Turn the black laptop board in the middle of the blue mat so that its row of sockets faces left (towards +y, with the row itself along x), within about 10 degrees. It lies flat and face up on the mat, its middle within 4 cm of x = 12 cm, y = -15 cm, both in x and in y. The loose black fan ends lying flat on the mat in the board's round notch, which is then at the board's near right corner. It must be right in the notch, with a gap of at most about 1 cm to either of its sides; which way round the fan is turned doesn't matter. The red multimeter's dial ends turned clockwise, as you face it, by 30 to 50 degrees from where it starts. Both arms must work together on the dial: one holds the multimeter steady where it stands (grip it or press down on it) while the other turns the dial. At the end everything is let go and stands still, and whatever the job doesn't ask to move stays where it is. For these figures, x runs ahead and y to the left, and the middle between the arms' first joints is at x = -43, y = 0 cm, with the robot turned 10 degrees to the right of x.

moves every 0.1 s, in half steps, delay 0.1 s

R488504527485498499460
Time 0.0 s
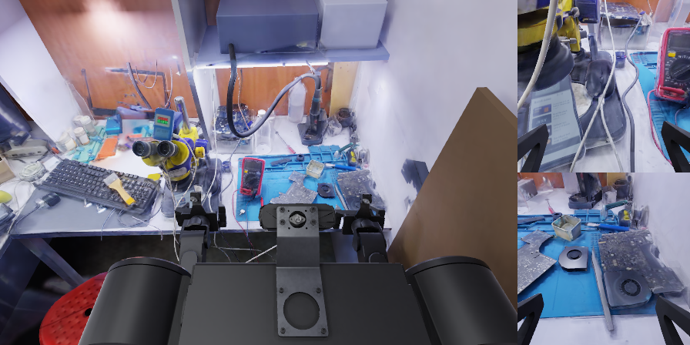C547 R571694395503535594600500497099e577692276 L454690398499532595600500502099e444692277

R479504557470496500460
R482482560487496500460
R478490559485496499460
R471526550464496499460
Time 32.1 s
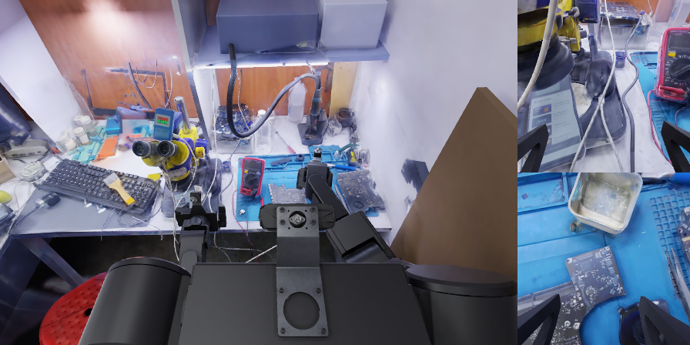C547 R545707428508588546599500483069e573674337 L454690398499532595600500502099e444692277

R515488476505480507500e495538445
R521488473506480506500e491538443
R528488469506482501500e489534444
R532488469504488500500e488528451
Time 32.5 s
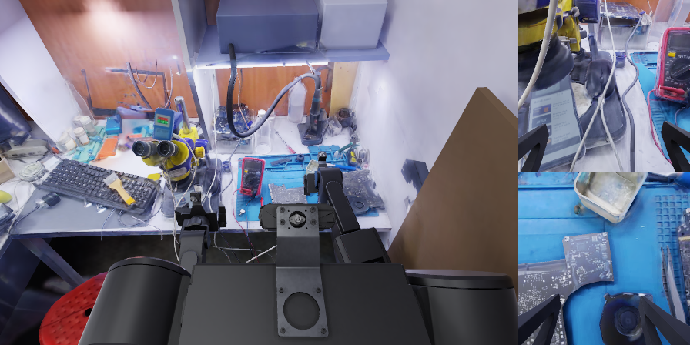C547 R549706423498588548600502501069e574681327 L454690398499532595600500502099e444692277

R531490471504490500500e488524458
R526492477505494498500e491518466
R516494486503498499500e491510479
R505496496e490504493
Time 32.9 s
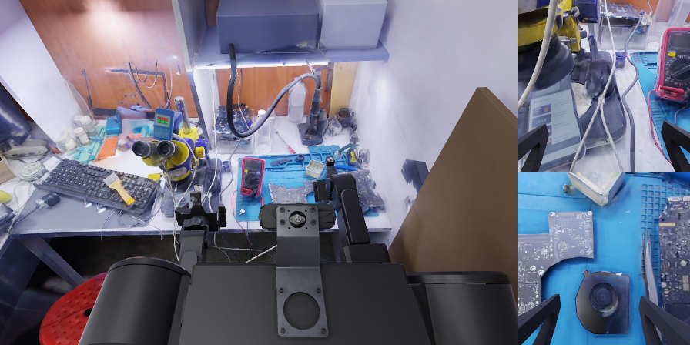C547 R555706417496587550600500509069e573685319 L454690398499532595600500502099e444692277

R499494502
R496494503
R496494503
R497496501
R499496502
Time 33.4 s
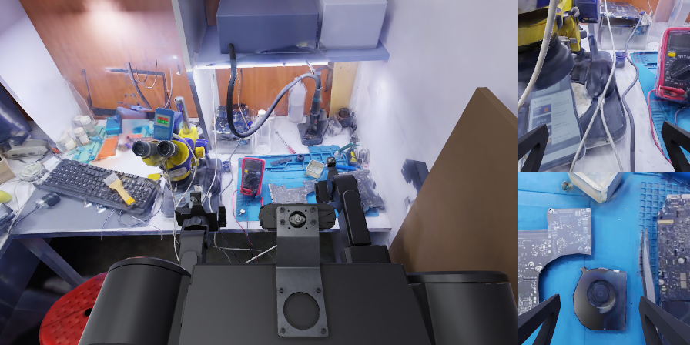C547 R556706417496587550600500509069e573685318 L454690398499532595600500502099e444692277

R497498501
hold
hold
hold
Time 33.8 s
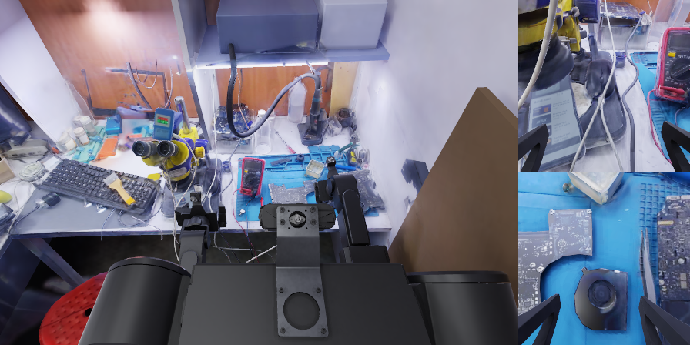C547 R556706417495586550600500509069e572686318 L454690398499532595600500502099e444692277

hold
R500504500500504500500
R501510498500506500500
R497516496499506502500
R501522494
R501526494
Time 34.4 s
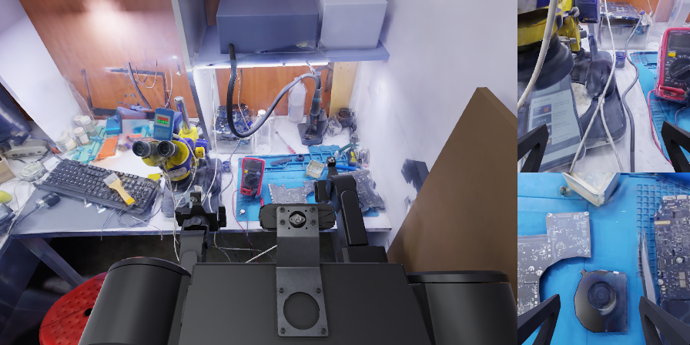C547 R556706417497586551600500506069e571686318 L454690398499532595600500502099e444692277

R500522496e517498498
R501522494e516498499
R499520493495496497500
R512520495
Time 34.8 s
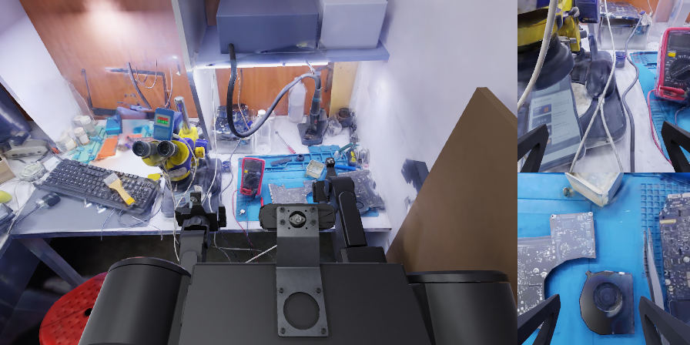C547 R554706417496585552600502504069e571686317 L454690398499532595600500502099e444692277

R512520495
R512518495
R511512497
R506508497
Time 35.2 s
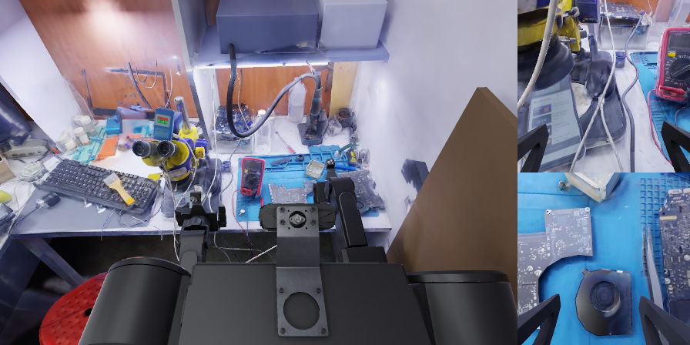C547 R555708417497586551600500505069e571686317 L454690398499532595600500502099e444692277

R501506498
hold
hold
hold
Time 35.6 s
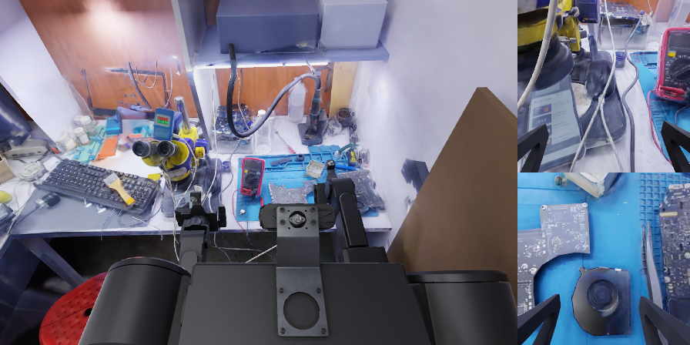C547 R556709417498586550600500505069e572686317 L454690398499532595600500502099e444692277

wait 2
R500508500
R500514500
R502520496
R502516496
R502512496
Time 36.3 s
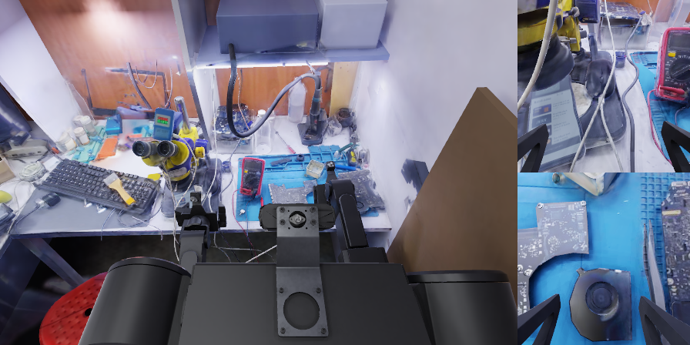C547 R556711417498586551600500505069e572686317 L454690398499532595600500502099e444692277

R500512500
R498514499e512498499
R499516497e514498499
R504510497
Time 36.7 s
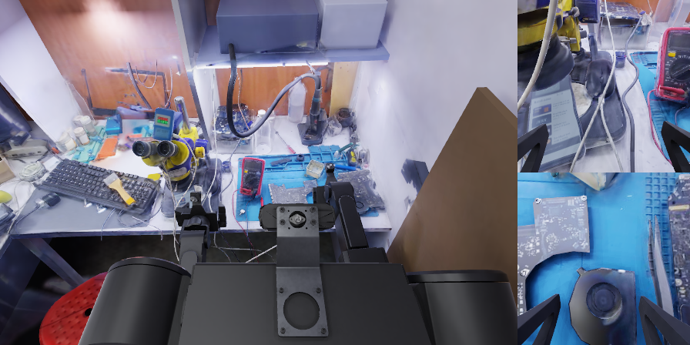C547 R555713417497586551600501505069e573686317 L454690398499532595600500502099e444692277

R502506496
hold
hold
R498500499500500500472
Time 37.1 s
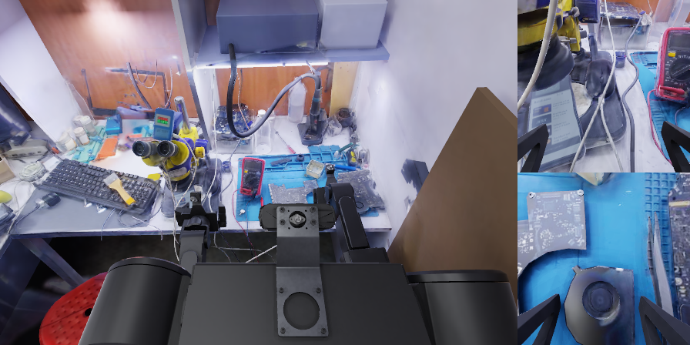C547 R556714417498586550600500505069e574686317 L454690398499532595600500502099e444692277

R498500499500500500472
R498500499502500501485
R500500500502500501485
R498500499500500500485
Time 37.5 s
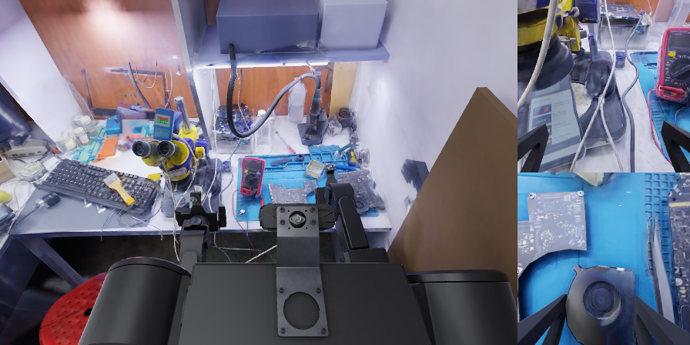C547 R556714417497586551600500505057e574686316 L454690398499532595600500502099e444692277

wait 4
R500484500
R500470500
R498470499502514501490
R496468503504528500490
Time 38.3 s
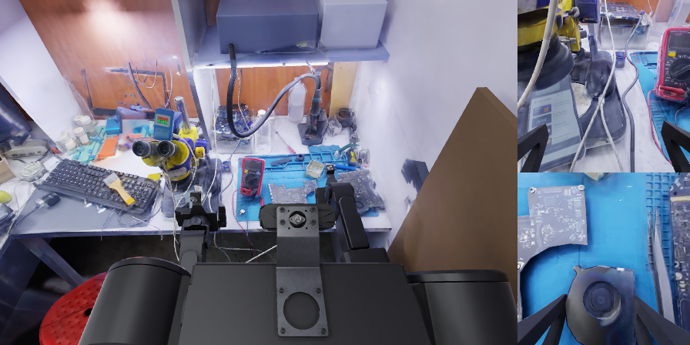C547 R557713415499587549600500503057e573686316 L454690398499532595600500502099e444692277

R481476501504530500490
R462480500504528505490
R466486500504530505490e458498512
R474490502503530504490e465494515
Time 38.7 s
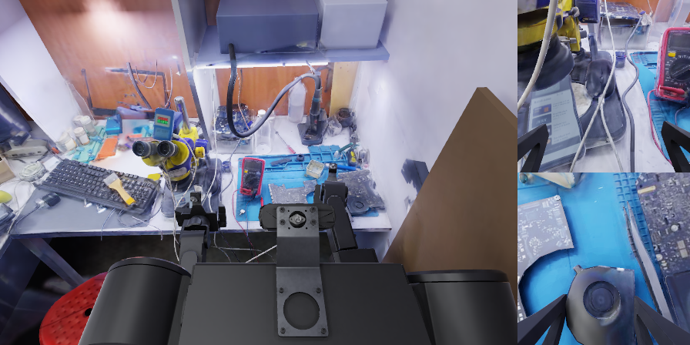C547 R556711414511587548598499479057e566687317 L454690398499532595600500502099e444692277

R469496506503524499490
R461500509501522503490
R460496511501516503490
R478494516502508501490e500488525
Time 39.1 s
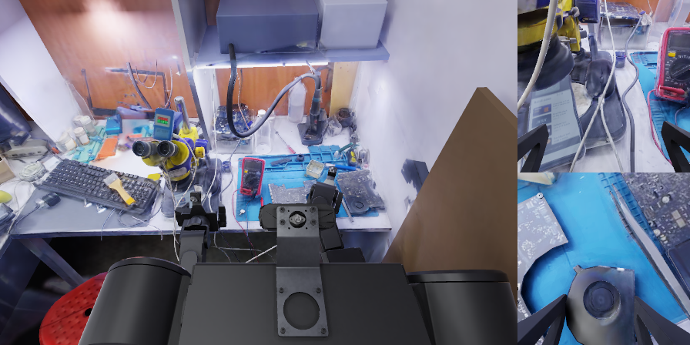C547 R554712413521587545592499460057e560686318 L454690398499532595600500502099e444692277

R486500513e519490524
R494504515
R509502514
R502496513
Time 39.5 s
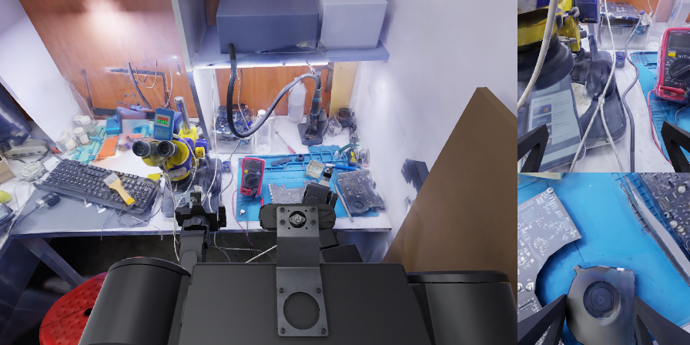C547 R550714413521587545591500458057e560686319 L454690398499532595600500502099e444692277

R502494510e513494514
R502494510e513494514
R505492512
R504494509
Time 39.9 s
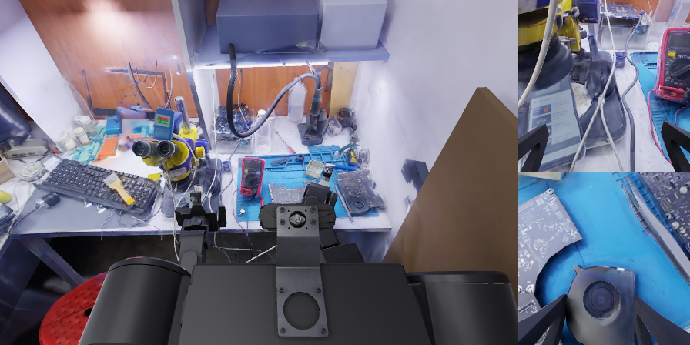C547 R550714414521587545591500458057e561685320 L454690398499532595600500502099e444692277

R503494506
R504496502
hold
hold
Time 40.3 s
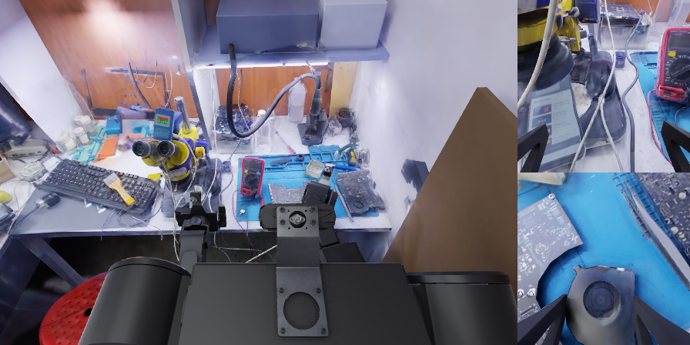C547 R551713414521586546591500458057e561685321 L454690398499532595600500502099e444692277

hold
R497498501
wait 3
R498502504
R496502507
R494506508
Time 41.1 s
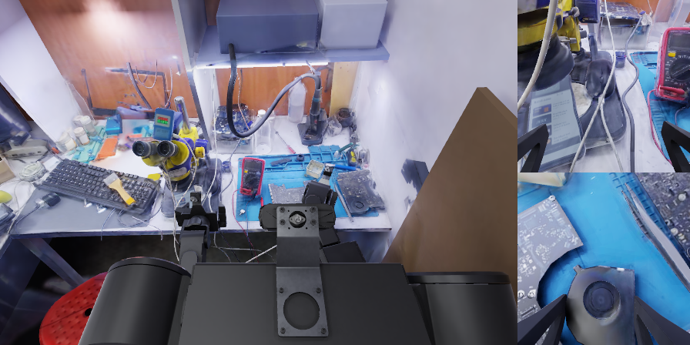C547 R551713415521586546591500458057e562685322 L454690398499532595600500502099e444692277

R492508507e511492517
R490508502497500501514e510492515
R503504504498498495508
R504504500499502497505
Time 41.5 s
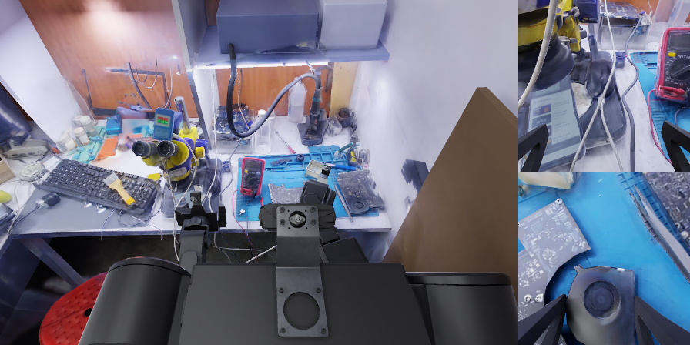C547 R549714416520586546591501458062e563683324 L454690398499532595600500502099e444692277

R502506496
R499504497
R499504497
R499504497
R499498497505500512500
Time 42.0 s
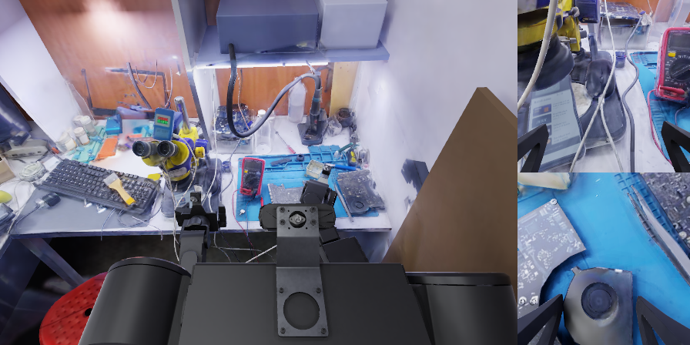C547 R550714416521587546591500458064e563684324 L454690398499532595600500502099e444692277

R499492497510500524500
R506484494513502532500
R513480493514502530500e528512469
R513484498511504517500e527504487
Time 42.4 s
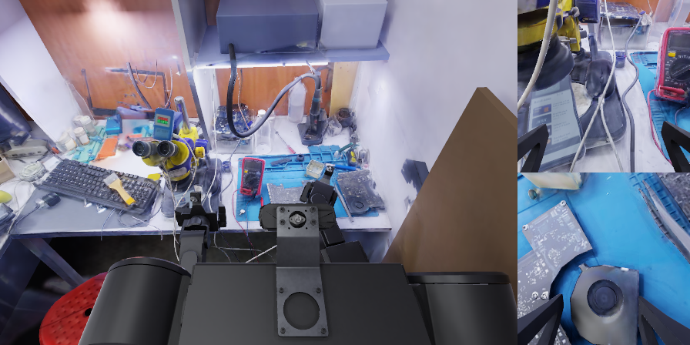C547 R547713416506586550590517460064e564685321 L454690398499532595600500502099e444692277

R510488503506504501500
R486494504
R477494506
R478494507
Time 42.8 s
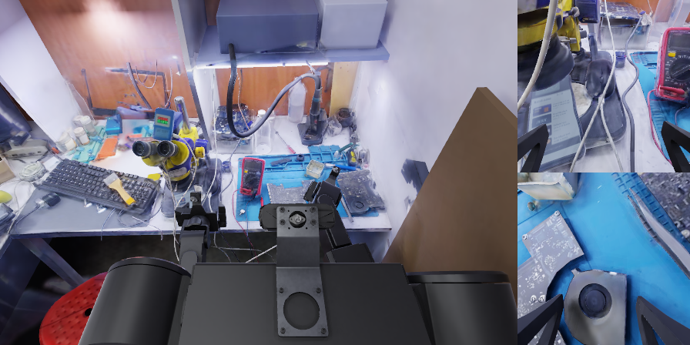C547 R550712417505585553588521458064e567685320 L454690398499532595600500502099e444692277

R475494509e501492514
R474496507e502494513
R482496504
R496498500
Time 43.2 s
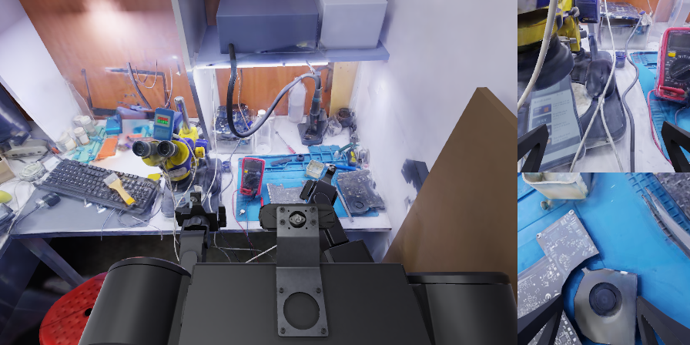C547 R547711418505584554588521459064e567684322 L454690398499532595600500502099e444692277

R496500500
hold
R496500500
R496500500
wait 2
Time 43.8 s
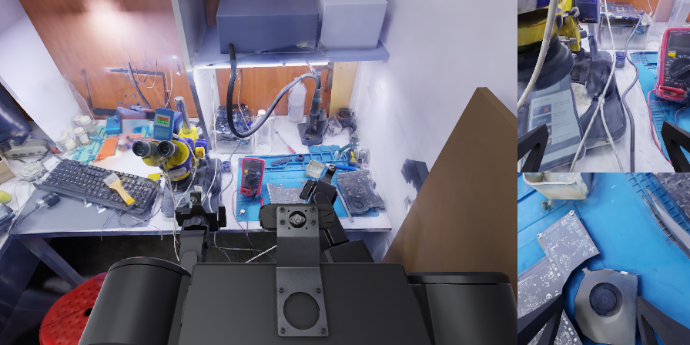C547 R547711418505584553588522458064e567684322 L454690398499532595600500502099e444692277

hold
R494500503
R490500506
R494498506
R494498503
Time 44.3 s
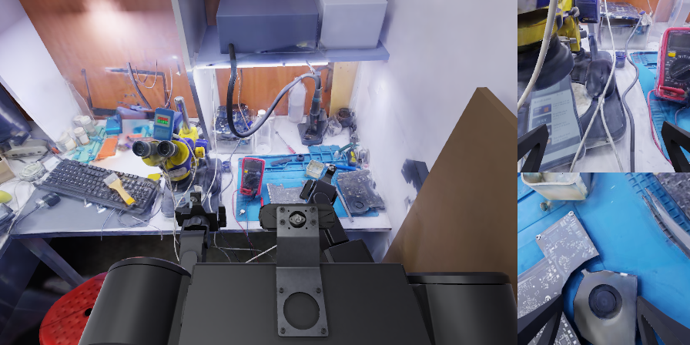C547 R547712418505584553588521458064e567684322 L454690398499532595600500502099e444692277

R493498501
R493500501
R493500501
R493498501
R493498501
R493498501
R493498501
R495498502
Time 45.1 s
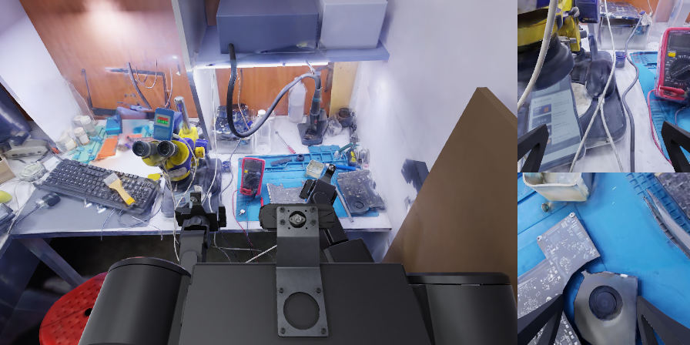C547 R546711418505584553588521458064e567684323 L454690398499532595600500502099e444692277

hold
hold
hold
hold
R504498497 L520500506501508507460
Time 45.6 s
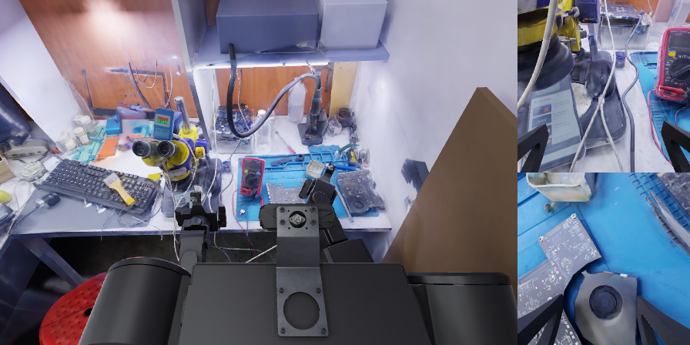C547 R546711419505584554588522458064e566684323 L454690398499532595600500502099e444692277

R506494497 L538500509501518514460
R508472498 L552502514500522518460
R510454498 L543500518500520521461
R492434519516492499460e522490514 L538496518501518516477
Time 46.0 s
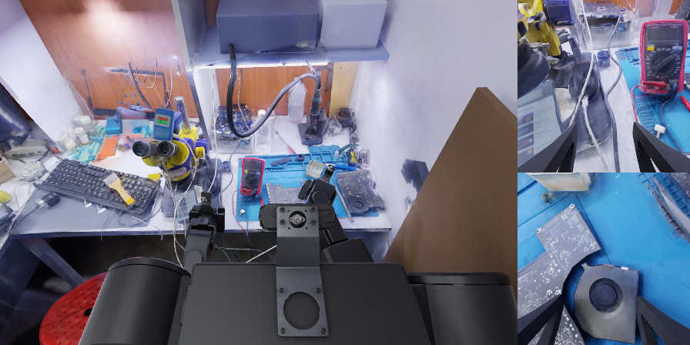C547 R545711417503586550588522458064e566684323 L462691399506532594599508491040e443692279

R472428532526486502460e518490517 L533500515501516516493
R476440528524486501460 L527502514501514514500
R480448525523486503473 L526502516500516513500
R473446526522484505490 L523502517501516516500
